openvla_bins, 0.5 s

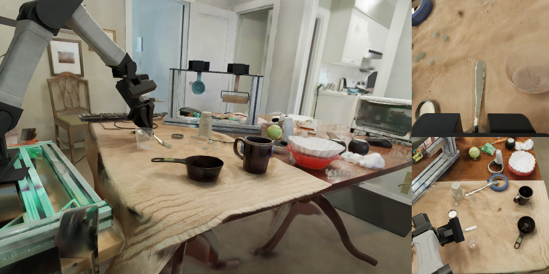R -198 -13 818, 58 81 -7, -67 43 -60, 4. Camera 232, 8 -97 -25

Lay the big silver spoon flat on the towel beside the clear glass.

128 128 127 127 128 128 0
